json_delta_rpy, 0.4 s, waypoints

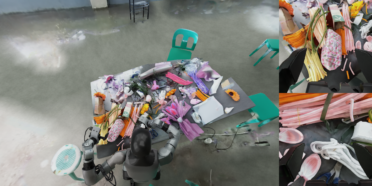R 280 4 82, 22 50 -84, 89 -46 -4, 81. L 152 288 256, 75 -27 -60, -32 -95 3, 82. Camera -109 14 1199, 54 3 -84, 6 -100 0

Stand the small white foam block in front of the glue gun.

{"right": {"position": {"x": 60.5, "y": -39.4, "z": 4.0}, "rotation": {"roll": 3.9, "pitch": -3.9, "yaw": -11.3}}, "left": {"position": {"x": 0.0, "y": -0.1, "z": 0.0}}}
